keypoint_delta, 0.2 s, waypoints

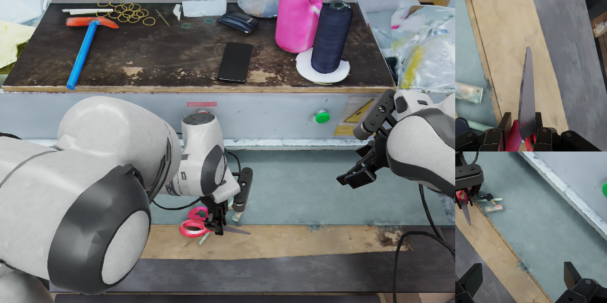R 267 641 432, -36 89 28, 62 0 78, 88. L -21 883 401, 12 96 -27, -24 -24 -94, 30. Camera 933, 0 80 59, 100 0 0

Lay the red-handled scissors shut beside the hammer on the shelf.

R500500500 L486432504505510536487495481
